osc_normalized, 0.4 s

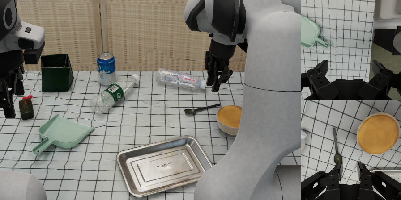R 615 -265 143, -5 13 -99, -95 -31 1, 30. L 325 254 297, -3 2 -100, -100 -1 3, 85. Camera -437 -37 873, 80 -2 -60, -3 -100 0

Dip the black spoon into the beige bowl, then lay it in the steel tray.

[0.244, -0.015, -0.395, 0.039, 0.003, 0.079, 0.30, 0.000, 0.000, 0.000, 0.000, 0.000, 0.000, -1.00]
